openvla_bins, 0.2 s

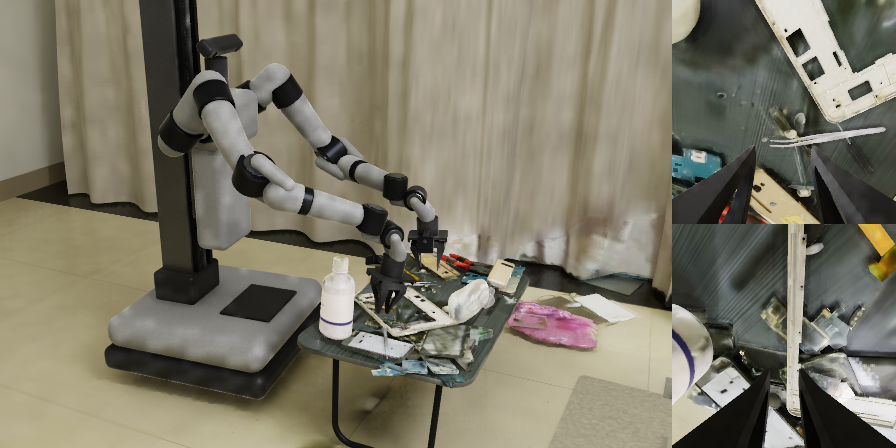R 112 203 1724, -20 94 26, 92 8 39, 21. L 248 112 1916, 7 95 30, -98 0 21, 42. Camera 835, 0 -94 -34

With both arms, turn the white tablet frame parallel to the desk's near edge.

128 128 128 128 128 128 63 119 136 107 119 80 117 148
